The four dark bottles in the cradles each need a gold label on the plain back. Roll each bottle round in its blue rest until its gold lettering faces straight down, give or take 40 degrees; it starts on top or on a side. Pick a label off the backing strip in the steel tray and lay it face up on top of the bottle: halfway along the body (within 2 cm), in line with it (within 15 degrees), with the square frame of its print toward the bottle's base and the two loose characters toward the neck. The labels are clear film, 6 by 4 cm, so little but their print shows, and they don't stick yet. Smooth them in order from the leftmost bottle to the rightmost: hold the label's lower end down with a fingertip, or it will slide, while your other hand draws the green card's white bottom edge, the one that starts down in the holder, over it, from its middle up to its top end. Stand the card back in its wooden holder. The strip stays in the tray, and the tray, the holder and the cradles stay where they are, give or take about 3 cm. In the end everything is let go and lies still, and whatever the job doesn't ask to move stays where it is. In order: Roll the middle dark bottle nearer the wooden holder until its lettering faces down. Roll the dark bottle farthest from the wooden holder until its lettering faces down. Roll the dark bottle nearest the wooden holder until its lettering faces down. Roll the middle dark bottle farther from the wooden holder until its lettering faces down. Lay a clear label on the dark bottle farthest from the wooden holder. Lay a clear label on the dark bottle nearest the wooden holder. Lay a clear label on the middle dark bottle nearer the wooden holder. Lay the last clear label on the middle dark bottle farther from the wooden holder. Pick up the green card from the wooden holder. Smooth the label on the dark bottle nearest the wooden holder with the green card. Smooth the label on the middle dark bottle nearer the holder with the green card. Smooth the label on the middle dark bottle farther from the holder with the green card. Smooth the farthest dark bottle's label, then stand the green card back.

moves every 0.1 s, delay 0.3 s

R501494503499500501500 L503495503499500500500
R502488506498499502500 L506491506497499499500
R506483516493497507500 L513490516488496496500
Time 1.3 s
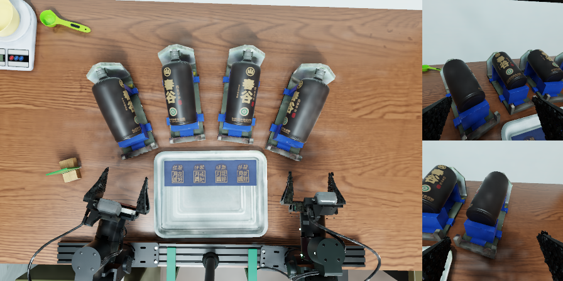C587 R563676237505524597599490497090 L451666239524508597597501476089

R507472525491494512500 L516482523482492494500
R505474533488491519500 L517478531477485493500
R501479537487488524500 L516480537475480494500
R500484540486489529500 L517486540473476497500
R499486541486490533500 L518488543474474499500
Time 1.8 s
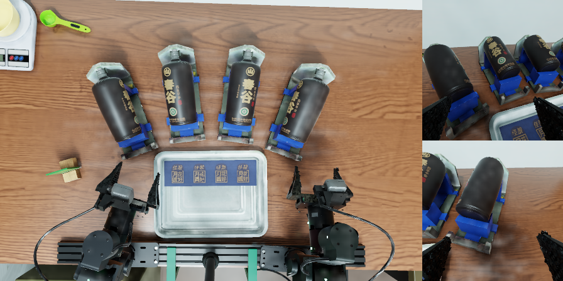C587 R568678241505541591600497496090 L459670243526530592596496474089

R499489541486492536500 L522487545479474503500
R501488542488495538500 L525487547481474506500
R500489541491498537500 L527488548486476511500
R499491538492499535500 L528489550490478514500
R496491530495500527500 L527493548494481518500
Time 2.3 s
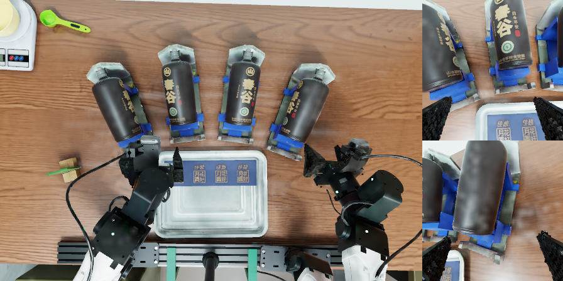C587 R573681256478563575593538496090 L469675255500574567600501499089

R496491524499500519500 L527495547496484521500
R497487515502500511500 L525497546500488523500
R499485512504499506500 L525498547504491524500
R501484511505499502500 L520499542507494522500
R502485511505499501500 L517499539509497520500
